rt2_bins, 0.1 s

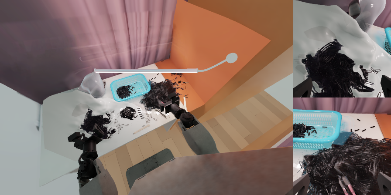R 447 -236 137, 93 3 -37, 3 -100 0, 90. L 444 255 141, 93 1 -36, 12 -95 28, 89. Base. Head -26 58. Camera 179 27 742, 47 -22 -86, -42 -91 1

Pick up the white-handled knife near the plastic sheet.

0 126 129 128 126 130 137 125 127 119 128 130 127 115 125 128 128 128 128 128
